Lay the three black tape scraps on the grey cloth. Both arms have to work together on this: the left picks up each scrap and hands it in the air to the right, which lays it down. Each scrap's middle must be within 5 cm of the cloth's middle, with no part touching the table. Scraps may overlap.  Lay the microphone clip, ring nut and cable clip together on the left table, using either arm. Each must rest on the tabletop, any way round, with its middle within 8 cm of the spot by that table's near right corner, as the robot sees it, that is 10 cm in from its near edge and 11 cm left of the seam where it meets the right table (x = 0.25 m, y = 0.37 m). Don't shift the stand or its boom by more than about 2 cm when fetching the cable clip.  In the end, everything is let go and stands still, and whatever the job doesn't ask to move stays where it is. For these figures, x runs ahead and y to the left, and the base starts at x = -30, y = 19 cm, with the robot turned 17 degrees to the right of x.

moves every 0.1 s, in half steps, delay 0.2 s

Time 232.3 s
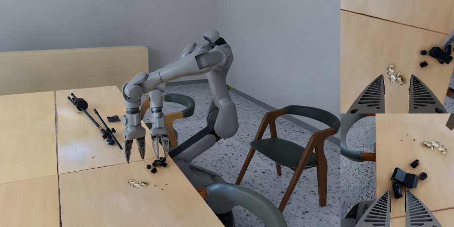C520 R491703628512587452403500477038e491624747 L461679581501600500582499557070e535551597 E500539

R484434535496500499500e459470542
R462430547484500498531
R456432557472500496531
R461446554473502494518
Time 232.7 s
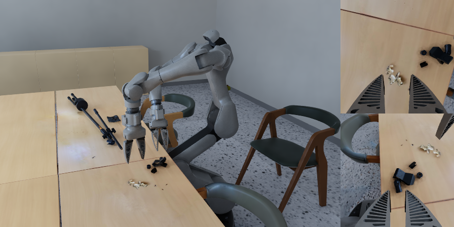C520 R490692633513585449403501477045e486621755 L461679581501600500582499557070e535551597 E500539

R472460549479502493500
R484474531485500494500
R491484521491500496500
R496490509
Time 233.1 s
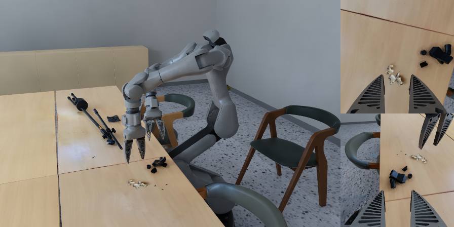C520 R483682641515575435403500477068e484621775 L461679581501600500582499557070e535551597 E500539

R498494501
R502496499
R502496500
R502496500
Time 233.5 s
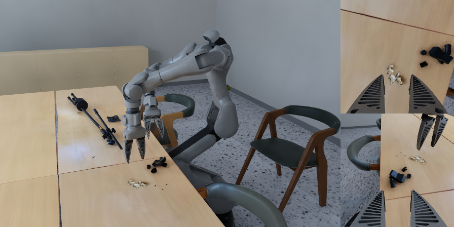C520 R482681643516573433403501478068e484621780 L461679581501600500582499557070e535551597 E500539

R502496499
R502496499
hold
hold
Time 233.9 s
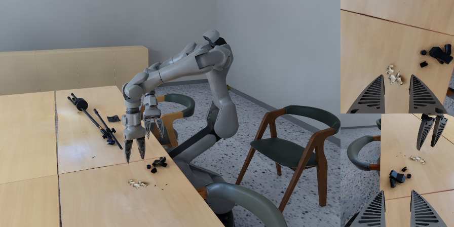C520 R482680643516573433403501478068e484621780 L461679581501600500582499557070e535551597 E500539

hold
hold
hold
hold
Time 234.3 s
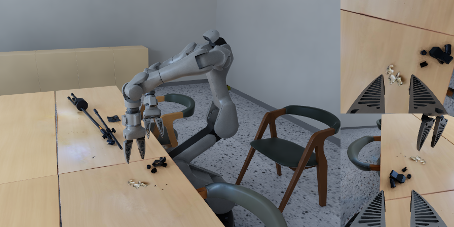C520 R482680643516572433403501477068e484621780 L461679581501600500582499557070e535551597 E500539

hold
hold
hold
hold
